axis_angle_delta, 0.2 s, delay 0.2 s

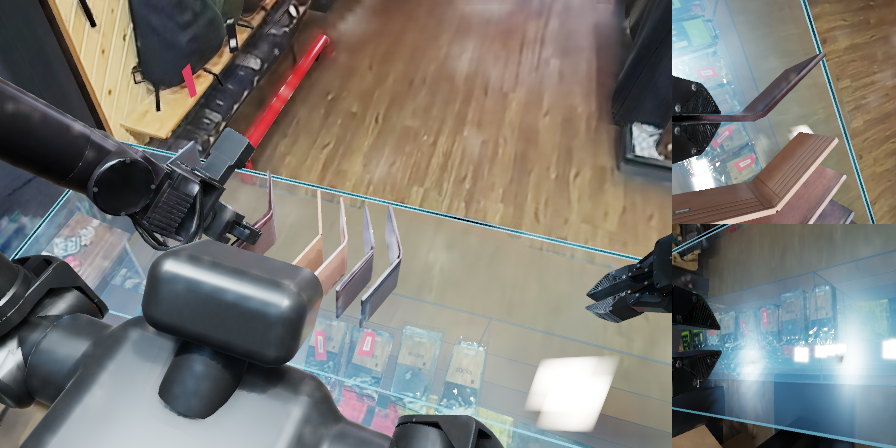R 384 -402 173, -1 44 -90, -100 -2 0, 19. L 355 161 96, 49 -14 -86, -28 -96 -1, 5. Camera -121 -193 852, 57 23 -78, 38 -93 0

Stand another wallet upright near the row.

right position: 0.0 0.0 0.0; gripper: 2.0
left position: -0.3 -0.1 -1.9; rotation: -0.14 0.88 0.46 0.7; gripper: 0.0
